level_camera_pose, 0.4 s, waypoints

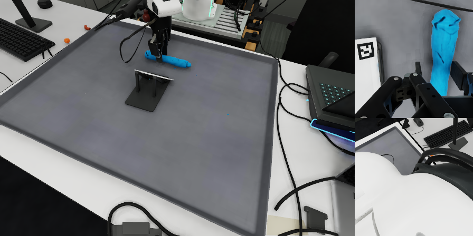R -51 389 541, 0 100 -1, 34 1 94, 46. Camera 418, 1 83 56, 100 -2 0
R487597385500600499534501594046

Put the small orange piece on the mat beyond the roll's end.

R449587400497600502533500594046
